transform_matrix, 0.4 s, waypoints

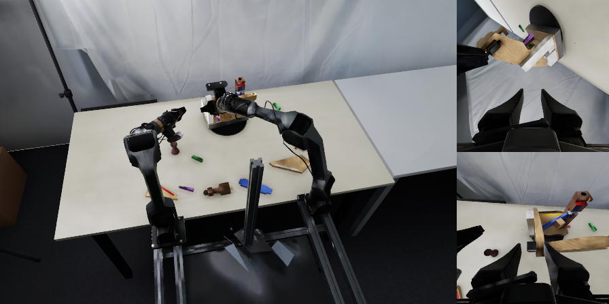R 400 31 243, 70 9 -71, 14 -99 1, 42. L 436 183 206, 70 -69 -19, 39 60 -70, 30. Camera -560 166 1146, 62 -12 -78, -18 -98 0
right matrix: 0.698 0.138 0.703 0.400 0.106 -0.990 0.089 0.031 0.709 0.013 -0.705 0.243; gripper: 0.042
left matrix: -0.594 0.394 0.701 0.436 -0.414 0.597 -0.687 0.183 -0.690 -0.698 -0.191 0.206; gripper: 0.030

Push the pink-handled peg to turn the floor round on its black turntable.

right matrix: 0.693 0.138 0.708 0.387 0.101 -0.990 0.094 0.029 0.714 0.007 -0.700 0.259
left matrix: -0.595 0.393 0.701 0.436 -0.415 0.597 -0.687 0.183 -0.689 -0.699 -0.192 0.206
